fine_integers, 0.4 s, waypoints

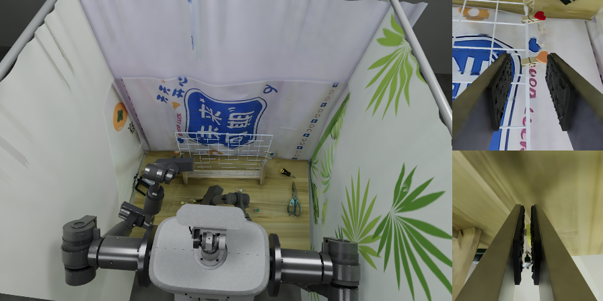R 402 126 56, 21 58 -79, -94 33 0, 4. L 514 215 343, 69 8 -72, -13 99 0, 26. Camera -159 -36 1514, 53 1 -85, 7 -100 2
40224,12552,5613,-14741,20842,5070,400,51354,21472,34339,-1509,23721,558,2620

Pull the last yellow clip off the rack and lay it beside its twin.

39620,13456,1778,-14566,20849,5163,0,51397,21446,34482,-1577,23702,503,2630
